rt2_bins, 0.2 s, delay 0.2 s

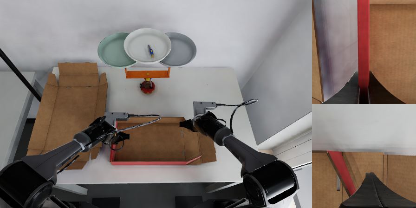R 331 -189 53, 31 0 -95, 0 -100 0, 0. L 267 152 45, 18 2 -98, 2 -100 -2, 9. Camera -3 1 850, 48 -3 -87, 1 -100 3

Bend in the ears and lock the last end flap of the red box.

0 131 118 149 128 128 128 255 128 128 128 128 128 128 255
